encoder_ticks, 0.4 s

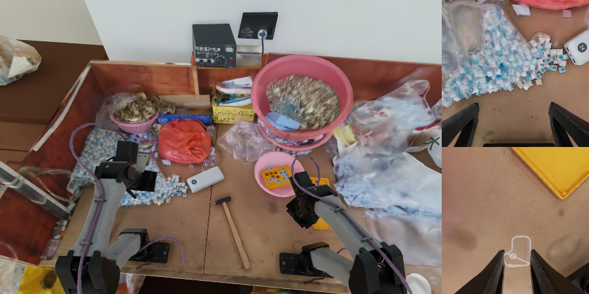R joints 18 64 37 -61 5 66, 155 -266 71, 6 -7 -100, -75 -67 0, 26. L joints 3 57 54 -68 1 3, 204 310 174, 33 0 -94, 0 -100 0, 71. Camera -156 23 981, 55 2 -83, 8 -100 2
2247,2781,2467,1358,2103,2797,26,2087,2695,2660,1279,2060,2087,71

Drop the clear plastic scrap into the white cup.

2242,2769,2479,1335,2096,2784,22,2087,2695,2660,1279,2060,2087,71
